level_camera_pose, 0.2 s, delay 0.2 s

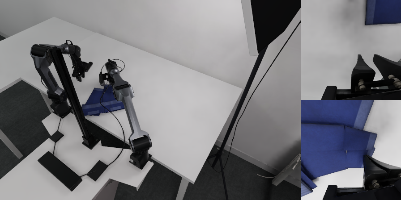R -242 986 1074, -7 96 28, -17 -29 94, 0. L -458 933 1086, -1 100 -2, -26 -2 -96, 36. Camera 1002, 1 73 69, 100 -1 0
R439746518493596528483471594000 L385733522499600498474498404036

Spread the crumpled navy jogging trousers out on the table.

R457748518500598522503478597000 L385733522499600498474498404037
